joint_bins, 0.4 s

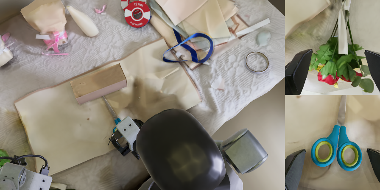R joints -25 -2 50 -9 42 36 -58, 245 36 12, 75 15 -64, 19 -98 0, 80. L joints -98 101 -108 10 24 -32 -45, 246 365 91, 20 23 -95, -74 68 1, 71. Camera -2 105 961, 32 -18 -93, -49 -87 0

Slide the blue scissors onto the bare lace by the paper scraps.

128 128 128 130 128 128 129 88 128 128 128 128 128 128 128 223
